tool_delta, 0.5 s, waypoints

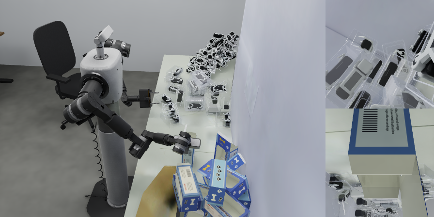R 144 1105 1234, 13 78 61, -98 0 21, 71. L -42 1168 1848, 93 -21 -29, 5 88 -47, 73. Camera 1329, 0 56 83, 100 0 0

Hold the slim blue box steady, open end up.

R501500500500501499499 L449549464475493547499
